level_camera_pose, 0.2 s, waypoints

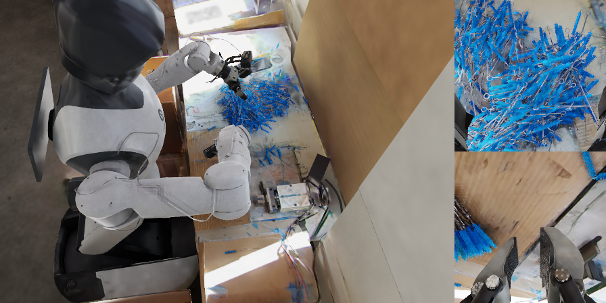R 18 1129 611, 0 100 0, 77 0 64, 19. L 84 1016 980, 80 59 -10, -14 1 -99, 120. Camera 1202, 0 84 55, 100 0 0
R505782403500600500577500564019 L521754495580559490486501401120

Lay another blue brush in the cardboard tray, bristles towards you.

R505783414500600500551500586020
